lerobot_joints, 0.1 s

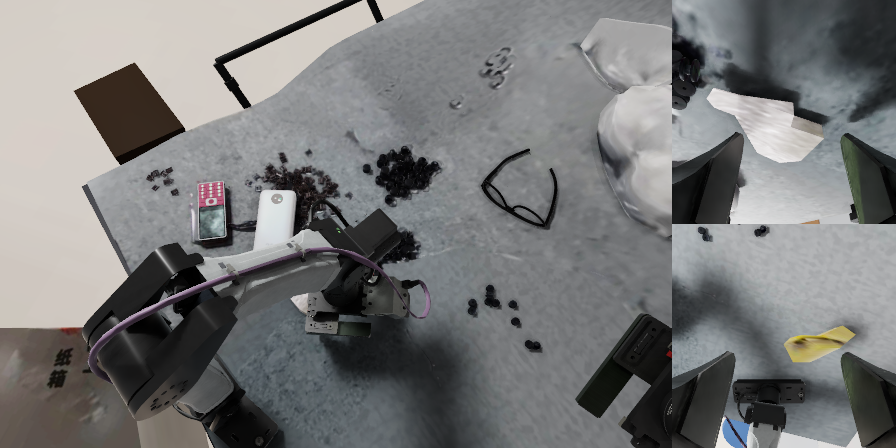R joints -11 86 111 -88 -5 -10, 274 -223 313, 46 -1 -89, 0 -100 1, 87. L joints -11 90 48 -46 4 46, 228 148 25, 3 -9 -100, -84 -54 2, 79. Camera 69 -4 814, 34 26 -90, 62 -79 0
{"right_j1.pos": -11.0, "right_j2.pos": 85.8, "right_j3.pos": 110.7, "right_j4.pos": -88.0, "right_j5.pos": -4.8, "right_j6.pos": -10.1, "right_grip.pos": 100, "left_j1.pos": -11.0, "left_j2.pos": 89.8, "left_j3.pos": 48.2, "left_j4.pos": -45.7, "left_j5.pos": 4.4, "left_j6.pos": 46.4, "left_grip.pos": 91}

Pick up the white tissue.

{"right_j1.pos": -11.0, "right_j2.pos": 85.8, "right_j3.pos": 110.7, "right_j4.pos": -88.0, "right_j5.pos": -4.8, "right_j6.pos": -10.1, "right_grip.pos": 100, "left_j1.pos": -10.1, "left_j2.pos": 90.9, "left_j3.pos": 47.1, "left_j4.pos": -43.6, "left_j5.pos": 4.4, "left_j6.pos": 46.6, "left_grip.pos": 89}
